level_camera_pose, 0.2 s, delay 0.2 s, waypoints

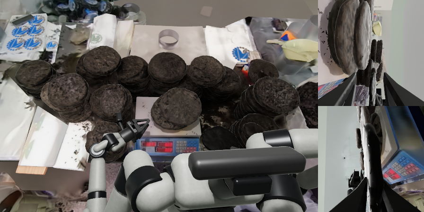R 362 799 249, -64 21 74, 13 98 -17, 15. L -16 792 366, 78 14 61, 10 -99 9, 36. Camera 1079, 4 87 50, 100 -5 0
R591700312436521574513598483015 L496698341578514561510401509036

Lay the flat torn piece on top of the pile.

R571692332435520573513598485000 L496699341578514562511401508036
